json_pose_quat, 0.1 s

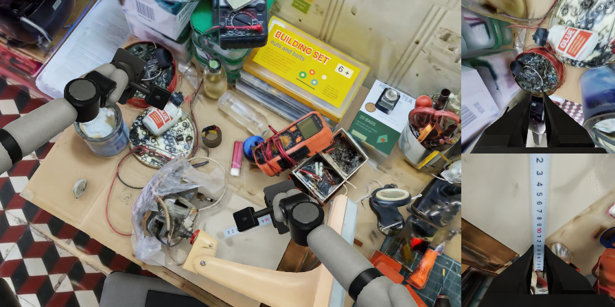R 349 -218 44, 0 0 -100, 88 48 0, 18. L 582 153 123, 41 -7 -91, -85 33 -41, 20. Camera 102 -136 1309, 28 4 -96, 17 -99 1
{"right": {"position": [0.349, -0.218, 0.044], "rotation": [0.002, -0.512, -0.859, 0.000], "gripper": 0.018}, "left": {"position": [0.582, 0.153, 0.123], "rotation": [0.152, -0.558, 0.803, -0.148], "gripper": 0.020}}

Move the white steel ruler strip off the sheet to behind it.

{"right": {"position": [0.349, -0.218, 0.053], "rotation": [0.002, -0.514, -0.858, 0.000], "gripper": 0.014}, "left": {"gripper": 0.022}}
